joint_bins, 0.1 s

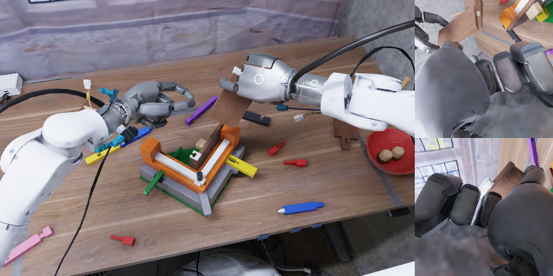R joints -41 -67 -12 -136 -57 21 29, 537 -108 327, 70 -6 -71, -47 -78 -41, 72, tips -39 -118 250, -40 -206 251, -8 -135 151, 11 -139 143, 32 -146 135. L joints 32 52 24 -123 -46 43 -15, 530 18 322, -14 -96 -25, 88 -1 -48, 22, tips -21 151 239, -20 180 239, 0 141 147, 18 144 139, 35 150 128. Camera 48 86 883, 55 -12 -83, -21 -98 0

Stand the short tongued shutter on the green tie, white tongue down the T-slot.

130 128 126 127 127 129 129 77 128 128 128 128 128 128 128 128 128 128 128 128 128 128 128 128 128 128 128 128 128 128 55 128 128 128 128 128 128 128 128 128 128 128 128 128 128 128
